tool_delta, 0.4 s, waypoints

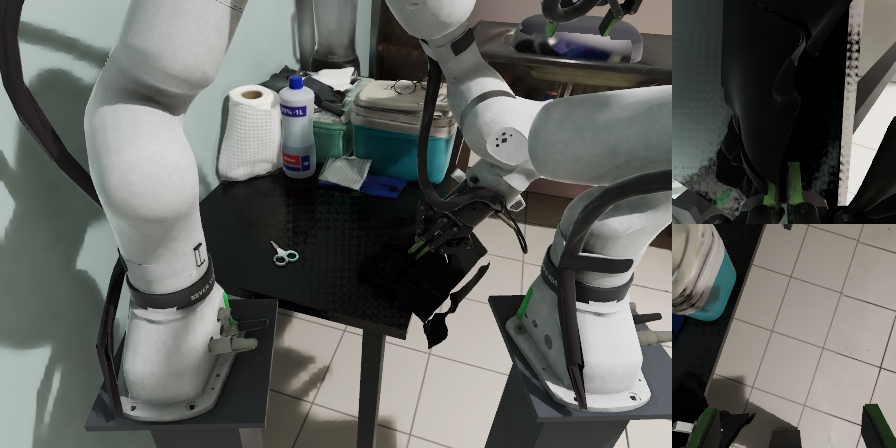R 423 219 885, -1 90 44, 100 0 2, 91. L 157 571 714, -59 81 5, 76 58 -30, 9. Camera 613, 0 58 81, 100 0 0

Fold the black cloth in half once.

L498498501500499501491
